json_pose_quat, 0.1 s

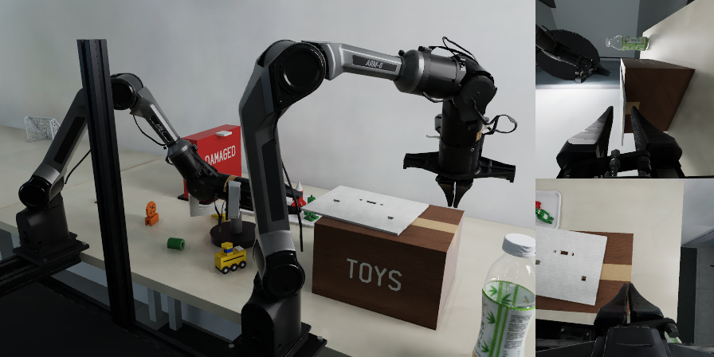R 273 -485 218, 41 5 -91, 11 -99 0, 3. L 240 -191 158, 14 -99 -5, 0 5 -100, 31. Camera -507 -614 491, 79 52 -31, 55 -84 0
{"right": {"position": [0.273, -0.485, 0.218], "rotation": [0.012, -0.976, -0.052, -0.212], "gripper": 0.003}, "left": {"position": [0.240, -0.191, 0.158], "rotation": [0.051, -0.048, 0.723, -0.687], "gripper": 0.031}}

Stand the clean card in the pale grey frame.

{"left": {"position": [0.255, -0.208, 0.156], "rotation": [0.050, -0.049, 0.725, -0.685], "gripper": 0.036}}
